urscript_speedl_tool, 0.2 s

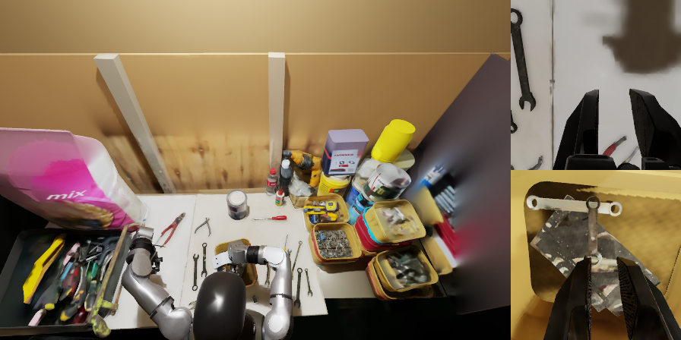R -81 981 298, -15 99 -5, -33 0 95, 17. L -389 920 268, 3 98 -18, -99 1 -15, 21. Camera 1051, 2 75 66, 100 -2 0

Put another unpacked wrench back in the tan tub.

speedl(in_tool([-0.031, -0.014, -0.066, 0.01, -0.03, -0.25]), a=5) # right
rq_move(200) # right
speedl(in_tool([0.000, 0.000, 0.000, 0.00, 0.00, 0.00]), a=5) # left
rq_move(191) # left
